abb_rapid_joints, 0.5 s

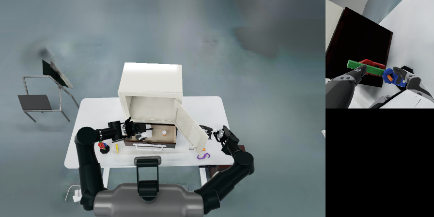R joints 70 -49 -7 62 36 -8 -31, 515 -316 117, 55 77 -31, 21 -49 -85, 42, tips 10 107 204, 8 175 212, -5 121 139, -23 127 137, -41 133 146. L joints -102 20 16 -85 106 -32 -12, 403 89 150, 6 43 -90, 34 -86 -38, 52, tips 4 99 200, 5 177 205, 14 120 137, 31 123 129, 49 129 136. Camera -140 -47 1267, 57 0 -82, 2 -100 1
T_ROB_R: MoveAbsJ [70.3,-49.2,-6.7,62.1,36.2,-8.4,-31.4], vmax, fine, tool0;
T_ROB_R: g_MoveTo 42.2;
T_ROB_R: Set_thumb [9.9,106.7,203.6];
T_ROB_R: Set_index [7.8,174.9,211.6];
T_ROB_R: Set_middle [-5.0,120.9,138.8];
T_ROB_R: Set_ring [-22.8,127.0,136.7];
T_ROB_R: Set_little [-41.0,133.0,145.7];
T_ROB_L: MoveAbsJ [-102.4,20.3,16.2,-85.1,106.0,-32.1,-11.7], vmax, fine, tool0;
T_ROB_L: g_MoveTo 52.5;
T_ROB_L: Set_thumb [4.4,99.1,200.3];
T_ROB_L: Set_index [4.9,177.4,204.9];
T_ROB_L: Set_middle [14.4,119.6,136.7];
T_ROB_L: Set_ring [30.7,123.1,129.3];
T_ROB_L: Set_little [49.3,128.9,136.0];

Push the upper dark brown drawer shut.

T_ROB_R: g_MoveTo 45.1;
T_ROB_R: Set_thumb [9.9,107.2,203.6];
T_ROB_R: Set_index [7.7,174.2,211.6];
T_ROB_L: MoveAbsJ [-107.7,21.2,14.3,-85.0,104.0,-35.6,-15.4], vmax, fine, tool0;
T_ROB_L: g_MoveTo 59.2;
T_ROB_L: Set_index [4.9,177.2,204.9];
